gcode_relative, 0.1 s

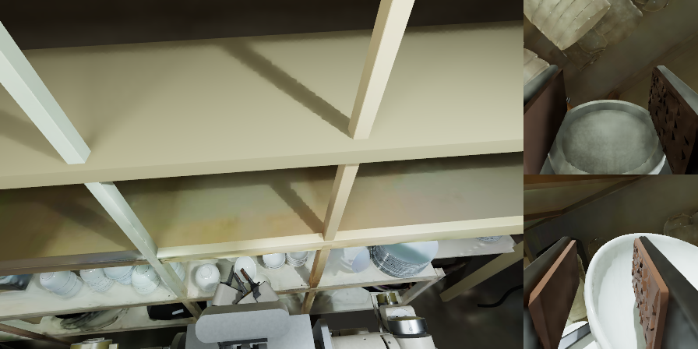R 337 54 235, 82 55 17, 57 -77 -27, 28. L 379 64 165, 96 -26 -1, 20 71 67, 44. Camera -61 -37 1289, 66 -3 -75, -7 -100 -3

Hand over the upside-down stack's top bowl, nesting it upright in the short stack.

T1 G91 G1 X0.0 Y0.0 Z0.0 A0.1 B0.1 C0.1 S19.8
T2 G91 G1 X0.0 Y0.0 Z0.0 A0.0 B0.0 C0.0 S0.0
